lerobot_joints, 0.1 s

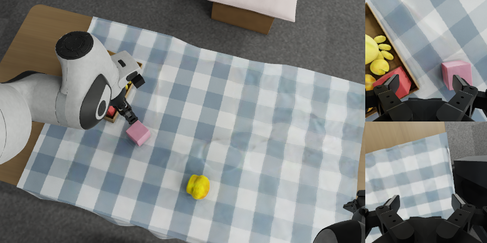R joints -8 -29 -6 -157 -4 128 48, 350 -338 244, 0 0 -100, -97 24 0, 85. L joints 2 20 -5 -129 -6 152 -5, 552 204 84, 5 -8 -100, -62 -78 4, 85. Camera 267 -35 903, 33 8 -94, 24 -97 0
{"right_j1.pos": -8.2, "right_j2.pos": -28.8, "right_j3.pos": -6.2, "right_j4.pos": -157.0, "right_j5.pos": -3.8, "right_j6.pos": 128.2, "right_j7.pos": 47.9, "right_grip.pos": 100, "left_j1.pos": 1.5, "left_j2.pos": 20.1, "left_j3.pos": -5.4, "left_j4.pos": -129.3, "left_j5.pos": -5.7, "left_j6.pos": 152.4, "left_j7.pos": -4.9, "left_grip.pos": 100}

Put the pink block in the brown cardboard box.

{"right_j1.pos": -8.2, "right_j2.pos": -28.8, "right_j3.pos": -6.2, "right_j4.pos": -157.0, "right_j5.pos": -3.8, "right_j6.pos": 128.2, "right_j7.pos": 47.9, "right_grip.pos": 100, "left_j1.pos": -7.7, "left_j2.pos": 15.3, "left_j3.pos": -1.7, "left_j4.pos": -134.2, "left_j5.pos": 0.5, "left_j6.pos": 149.9, "left_j7.pos": -24.0, "left_grip.pos": 100}
